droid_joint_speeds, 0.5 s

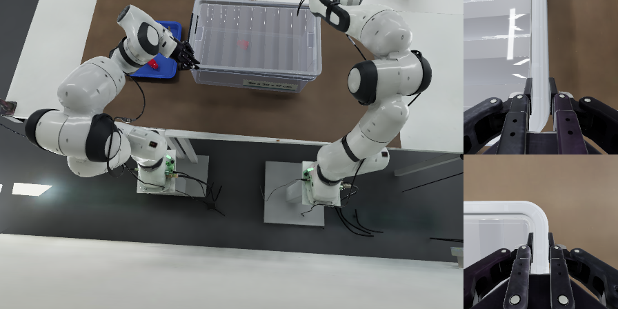R joints 5 14 3 -101 -4 132 13, 692 -306 189, 27 2 -96, -1 -100 -2, 20. L joints -17 -32 3 -152 -42 122 104, 369 221 196, 2 -60 -80, -100 2 -4, 20. Camera -277 30 1180, 26 1 -97, 8 -100 1

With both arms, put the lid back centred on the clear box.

[0.00, 0.00, 0.00, 0.00, 0.00, 0.00, 0.00, 1.00, -0.01, 0.00, 0.01, 0.00, 0.01, 0.00, 0.00, 1.00]
